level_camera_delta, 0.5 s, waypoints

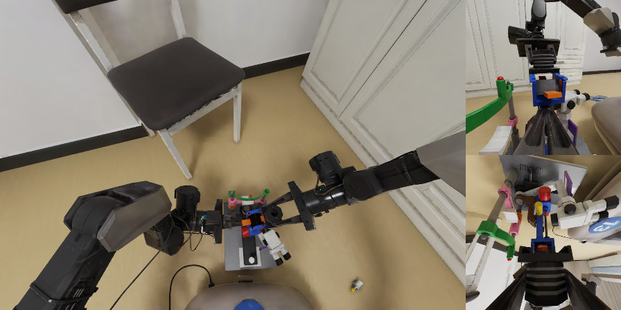R 108 483 101, -84 50 -19, 21 -2 -98, 42. L 30 554 95, 98 19 1, 1 -1 -100, 2. Camera 823, 0 86 51, 100 0 0

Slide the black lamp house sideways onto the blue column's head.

R510496505501500499484 L500500500500500500499
